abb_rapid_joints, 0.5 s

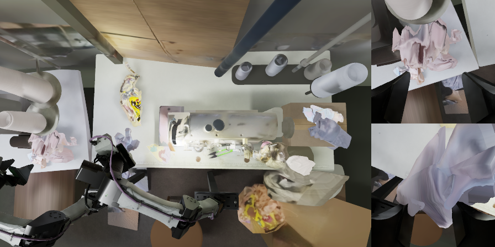R joints 65 117 128 -77 21 36, 221 107 234, 48 20 -86, 41 -91 2, 50. L joints 69 88 96 -86 47 79, 193 506 268, 73 -13 -67, -23 -97 -6, 76. Camera 299 -195 1068, 7 7 -100, 1 -100 -7
T_ROB_R: MoveAbsJ [65.1,116.5,127.7,-77.0,20.5,36.3], vmax, fine, tool0;
T_ROB_R: g_MoveTo 49.9;
T_ROB_L: MoveAbsJ [69.3,88.3,96.0,-86.0,46.7,79.0], vmax, fine, tool0;
T_ROB_L: g_MoveTo 76.1;

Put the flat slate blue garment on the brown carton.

T_ROB_R: MoveAbsJ [65.3,116.0,126.8,-75.4,20.6,35.8], vmax, fine, tool0;
T_ROB_R: g_MoveTo 10.2;
T_ROB_L: g_MoveTo 76.4;
